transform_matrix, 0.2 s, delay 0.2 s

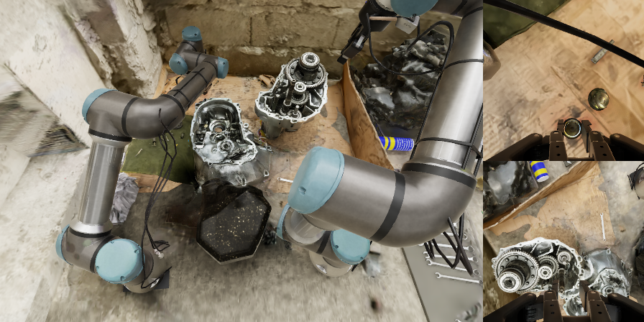R 462 -347 471, 13 22 -97, -86 51 0, 31. L 806 117 16, -1 0 -100, 77 64 -1, 26. Camera -135 -19 986, 48 -2 -88, -7 -100 -2
right matrix: -0.488 -0.863 0.131 0.462 -0.833 0.505 0.224 -0.347 -0.260 0.000 -0.966 0.471; gripper: 0.031
left matrix: -0.643 0.766 -0.006 0.806 0.766 0.643 -0.003 0.117 0.001 -0.007 -1.000 0.016; gripper: 0.026

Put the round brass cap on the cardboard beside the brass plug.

right matrix: -0.488 -0.863 0.133 0.462 -0.833 0.506 0.224 -0.347 -0.260 -0.001 -0.966 0.471; gripper: 0.030
left matrix: -0.643 0.766 -0.007 0.806 0.766 0.643 0.003 0.118 0.007 -0.003 -1.000 0.012; gripper: 0.043
